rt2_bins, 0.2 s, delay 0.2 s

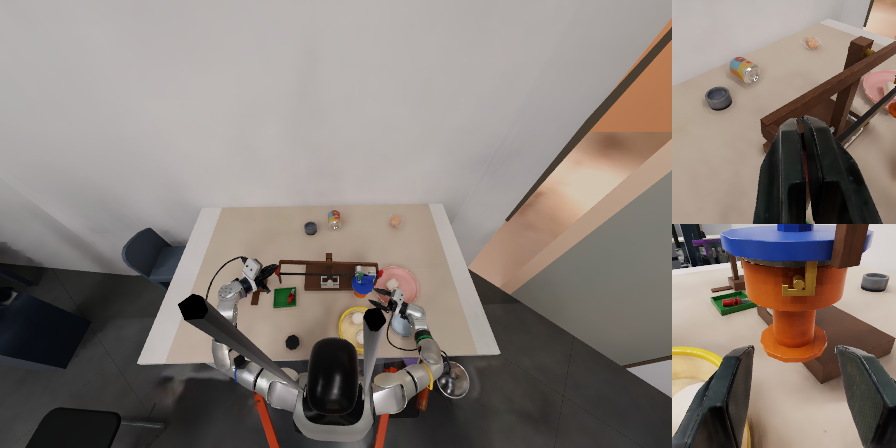R 343 -138 113, 41 91 -6, 91 -42 -2, 47. L 357 223 298, 74 -62 -26, -65 -76 0, 3. Camera -71 -6 1077, 63 2 -78, 3 -100 0

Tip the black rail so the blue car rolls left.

0 128 128 128 128 128 128 109 128 129 123 128 128 128 249
